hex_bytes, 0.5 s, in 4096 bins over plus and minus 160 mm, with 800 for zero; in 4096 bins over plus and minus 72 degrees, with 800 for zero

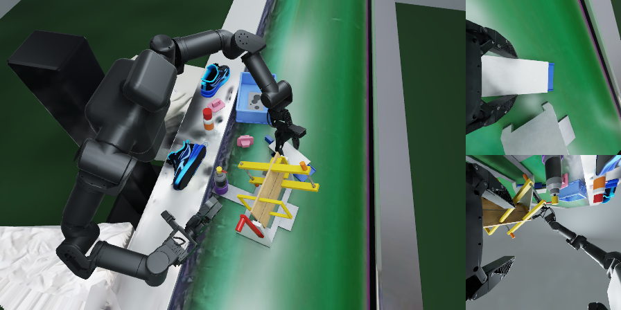R -49 948 396, 65 -23 72, -10 -97 -23, 108. L 273 1187 716, 30 88 -36, -75 -1 -66, 89. Camera 1197, -1 86 52, 100 1 0

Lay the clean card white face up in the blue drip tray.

80080080080080080000081B7F589E8068007FF8CD
